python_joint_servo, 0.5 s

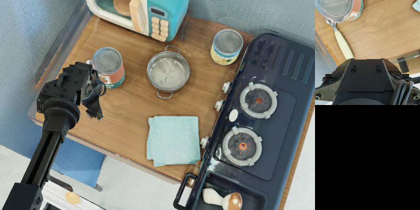R joints 20 -8 32 9 59 36, 246 112 114, 3 15 -99, -37 -92 -15, 40. Camera 103 -118 771, 29 15 -94, 44 -90 0
arm.servo_j([0.346, -0.136, 0.567, 0.158, 1.027, 0.633])
arm.gripper.move(0.040)

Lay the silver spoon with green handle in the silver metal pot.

arm.servo_j([0.491, 0.024, 0.519, 0.187, 0.902, 0.528])
